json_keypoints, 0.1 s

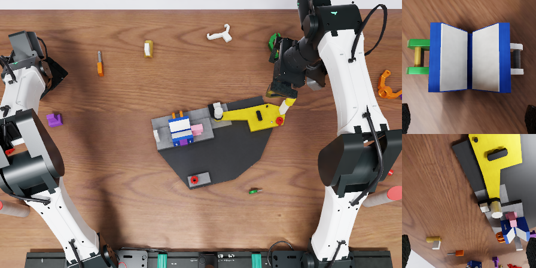R 437 -150 180, 6 36 -93, -99 16 0, 94. L 474 477 52, 29 40 -87, 80 -60 -1, 92. Camera 41 24 908, 32 0 -95, 0 -100 0
{"right": {"points": [429.1, -192.6, 292.3, 492.8, -159.1, 180.6, 380.2, -140.8, 180.1]}, "left": {"points": [439.5, 429.0, 156.0, 519.4, 443.0, 51.3, 429.4, 510.3, 51.9]}}

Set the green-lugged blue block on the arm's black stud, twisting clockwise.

{"right": {"points": [429.3, -192.6, 292.3, 493.3, -159.1, 180.5, 379.8, -140.8, 180.2]}, "left": {"points": [444.2, 434.5, 144.4, 525.4, 448.4, 40.4, 435.1, 516.4, 40.5]}}
